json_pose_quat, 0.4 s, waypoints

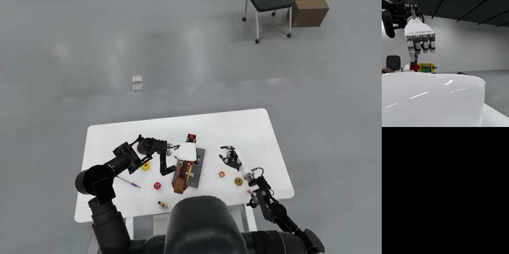R 404 -158 266, 32 91 27, 94 -34 1, 32, tips -58 131 185, -66 181 196, -55 135 143, -77 133 138, -98 136 136. L 362 -11 269, -3 -8 -100, -18 -98 8, 26, tips 25 135 191, 31 179 202, 30 137 150, 52 135 148, 72 138 148. Camera 2 -7 1229, 50 -1 -87, -6 -100 -2
{"right": {"position": [0.404, -0.158, 0.266], "rotation": [0.455, -0.490, -0.351, -0.656], "gripper": 0.032, "thumb": [-0.058, 0.131, 0.185], "index": [-0.066, 0.181, 0.196], "middle": [-0.055, 0.135, 0.143], "ring": [-0.077, 0.133, 0.138], "little": [-0.098, 0.136, 0.136]}, "left": {"position": [0.362, -0.011, 0.269], "rotation": [0.040, 0.995, -0.092, -0.013], "gripper": 0.026, "thumb": [0.025, 0.135, 0.191], "index": [0.031, 0.179, 0.202], "middle": [0.030, 0.137, 0.150], "ring": [0.052, 0.135, 0.148], "little": [0.072, 0.138, 0.148]}}

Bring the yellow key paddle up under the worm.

{"right": {"rotation": [0.454, -0.490, -0.351, -0.656], "gripper": 0.037, "index": [-0.066, 0.180, 0.196]}, "left": {"position": [0.386, 0.054, 0.283], "rotation": [0.046, 0.996, 0.079, -0.013], "gripper": 0.031, "thumb": [0.024, 0.135, 0.191], "index": [0.031, 0.178, 0.202]}}
